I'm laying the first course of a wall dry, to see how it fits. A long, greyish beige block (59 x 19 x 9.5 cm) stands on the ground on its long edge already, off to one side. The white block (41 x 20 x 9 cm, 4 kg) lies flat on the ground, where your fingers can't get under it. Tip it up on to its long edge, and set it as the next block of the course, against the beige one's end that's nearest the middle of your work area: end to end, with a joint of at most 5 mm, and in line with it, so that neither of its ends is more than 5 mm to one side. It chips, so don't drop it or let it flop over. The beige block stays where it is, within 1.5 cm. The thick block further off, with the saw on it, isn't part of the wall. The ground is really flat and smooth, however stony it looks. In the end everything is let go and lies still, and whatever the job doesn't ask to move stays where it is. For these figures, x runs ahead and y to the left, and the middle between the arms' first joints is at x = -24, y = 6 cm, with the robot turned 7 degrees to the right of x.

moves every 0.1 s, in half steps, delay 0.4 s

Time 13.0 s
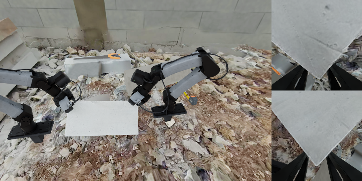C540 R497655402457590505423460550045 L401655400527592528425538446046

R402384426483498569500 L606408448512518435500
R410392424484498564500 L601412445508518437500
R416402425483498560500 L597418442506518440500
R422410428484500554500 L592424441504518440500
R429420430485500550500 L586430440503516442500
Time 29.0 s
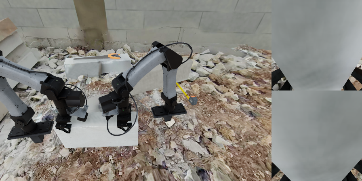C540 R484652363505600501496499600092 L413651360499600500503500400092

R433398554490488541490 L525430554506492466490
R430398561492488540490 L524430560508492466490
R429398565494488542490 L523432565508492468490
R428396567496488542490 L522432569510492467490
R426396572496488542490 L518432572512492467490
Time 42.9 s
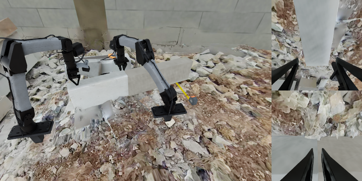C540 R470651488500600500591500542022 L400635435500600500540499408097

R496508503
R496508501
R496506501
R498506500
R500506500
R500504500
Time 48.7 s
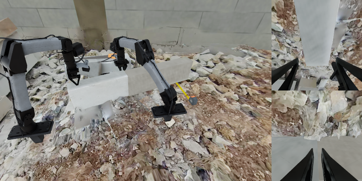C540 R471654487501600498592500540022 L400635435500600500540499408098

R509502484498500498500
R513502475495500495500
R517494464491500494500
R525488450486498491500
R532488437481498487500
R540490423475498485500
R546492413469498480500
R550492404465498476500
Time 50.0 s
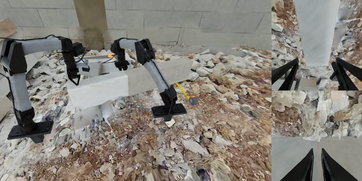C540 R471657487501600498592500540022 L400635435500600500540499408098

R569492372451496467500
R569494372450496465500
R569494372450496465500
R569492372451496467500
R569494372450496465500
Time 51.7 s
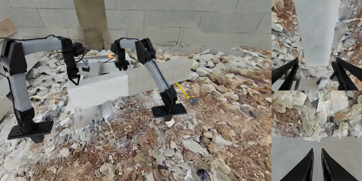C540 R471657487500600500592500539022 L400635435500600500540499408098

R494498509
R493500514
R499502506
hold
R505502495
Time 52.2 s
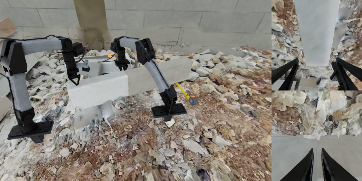C540 R472654487501600499592500540022 L400635435500600500540499408098

R504502497
hold
hold
R496484503502500502500 L504490497
R493464507507500505500 L505478495
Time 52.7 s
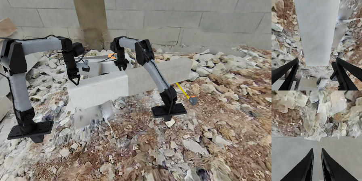C540 R471654488501600498592500540022 L400635435500600500540499408098

R494436509514500507500 L511468484
R496416511518500511500 L515460471
R500408508518502511500 L513462463
R501382506525502513540 L515458454
R500366502529502515540 L513450453
R504374497529502515540 L511446455505498497500
R505380483527500511537 L511442451507496495500
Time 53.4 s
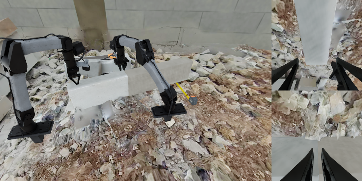C540 R470650488499600500592501540022 L402633434500600499540499408098

R506392468524502509528 L510444447507496495500
R505410464520502506510 L508450449507496495500
R510414457520502506500 L506454446505496497500
R513410455522504506500 L501458443504496497500
R516416458520504506500 L497464445
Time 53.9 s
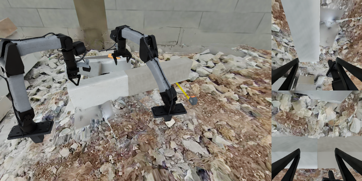C540 R471632488492599513591502541093 L405629426500600499539499408098

R518412456522506508500 L495466442504496497500
R525416450522506508500 L494464440503496495500
R527426452520506506500 L495466442503498495500
R526428454520506508500 L493466446505498495500
R525436460520506510500 L492472451503496495500
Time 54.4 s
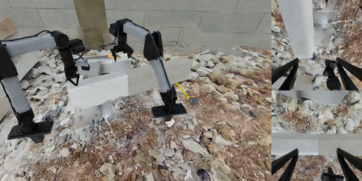C540 R472619479490597520590500543098 L408623418502600502539501408098

R526446464518506509500 L491478455
R519452472518506509500 L490478461
R513454481516506509500 L489482467
R511462486514506509500 L490482469502498498500
R510468490514506507500 L489484474
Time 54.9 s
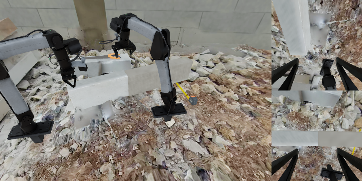C540 R477608468488596527590499543098 L408618409505600504539501408098

R512470489514504507500 L489484476
R510468490514504507500 L489484476504498497500
R508466490514504509500 L489486476
R508466490514504509500 L491486475
R507470493512504510500 L490486482
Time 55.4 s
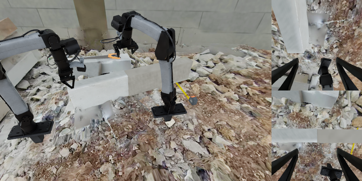C540 R480604464487594531591498542098 L408617405506600504540501408098

R504474497512504508500 L491488487
R500478502510504508500 L490490490
R498480502510504508500 L490490490
R498480502510504508500 L490490490
R498480502510504508500 L490490490
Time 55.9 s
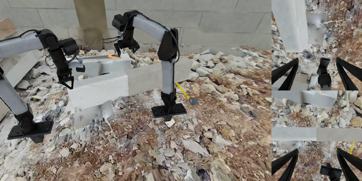C540 R482602462487594533591498542098 L408616402507600504540501408098

R498480502509504506500 L490490492
R498484502507504505500 L493494495
R498494502 L496498499
hold
hold
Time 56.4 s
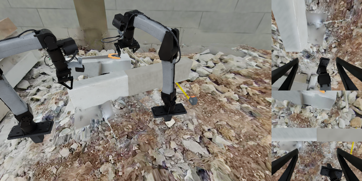C540 R482601461485593535591499541098 L408615401507600505541501409098

hold
hold
hold
hold
hold
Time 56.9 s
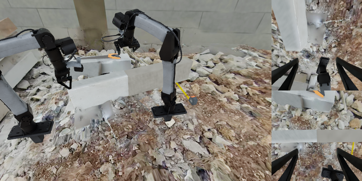C540 R482599462484591538592499540098 L407614401507600505541502409098

hold
hold
hold
hold
hold
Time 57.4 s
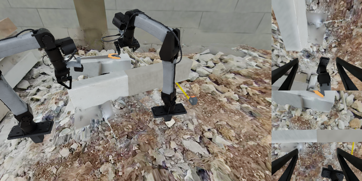C540 R482599462484591538592499540098 L407614401507600505541502409098

hold
hold
hold
hold
hold
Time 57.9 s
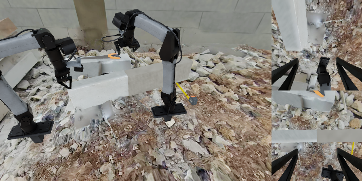C540 R482599462484591538592499540098 L407614401507600505541502409098

done
